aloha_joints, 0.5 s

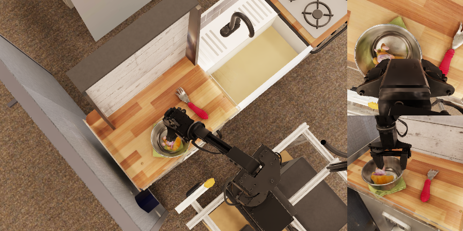R joints 11 3 34 1 53 -14, 262 50 77, -1 0 -100, 39 -92 0, 49. Camera 122 184 1194, 15 -13 -98, -63 -78 1
[0.184, 0.048, 0.585, 0.026, 0.930, -0.241, 0.99]

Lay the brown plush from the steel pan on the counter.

[0.292, 0.042, 0.579, 0.025, 0.940, -0.203, 1.00]
